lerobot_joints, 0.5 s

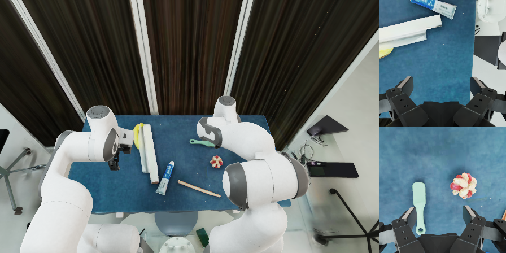R joints 2 4 4 -134 0 138 54, 508 -203 166, 0 1 -100, -100 8 0, 70. L joints 0 -40 0 -153 1 112 45, 328 252 304, -2 2 -100, -100 1 2, 85. Camera -121 -27 1234, 56 -3 -83, 0 -100 3
{"right_j1.pos": 1.6, "right_j2.pos": 3.7, "right_j3.pos": 3.8, "right_j4.pos": -134.3, "right_j5.pos": 0.2, "right_j6.pos": 138.1, "right_j7.pos": 54.4, "right_grip.pos": 82, "left_j1.pos": 0.4, "left_j2.pos": -39.8, "left_j3.pos": -0.4, "left_j4.pos": -152.9, "left_j5.pos": 0.8, "left_j6.pos": 111.7, "left_j7.pos": 45.1, "left_grip.pos": 100}

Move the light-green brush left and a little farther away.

{"right_j1.pos": 3.1, "right_j2.pos": 22.1, "right_j3.pos": 3.2, "right_j4.pos": -122.0, "right_j5.pos": -2.1, "right_j6.pos": 144.0, "right_j7.pos": 59.0, "right_grip.pos": 82, "left_j1.pos": 0.4, "left_j2.pos": -39.8, "left_j3.pos": -0.4, "left_j4.pos": -152.9, "left_j5.pos": 0.8, "left_j6.pos": 111.7, "left_j7.pos": 45.1, "left_grip.pos": 100}
